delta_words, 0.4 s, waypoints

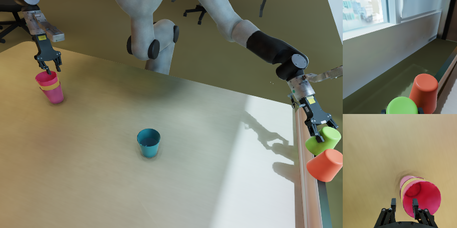R -446 483 695, 12 96 -27, -62 -14 -77, 31. L 525 491 408, 33 42 -85, -93 0 -36, 61. Camera 619, 4 72 70, 100 -5 0

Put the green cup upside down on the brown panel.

R right 2 down 9 near 2 tipaway 0 close 1 L down 8 near 2 tipaway 0 close 10
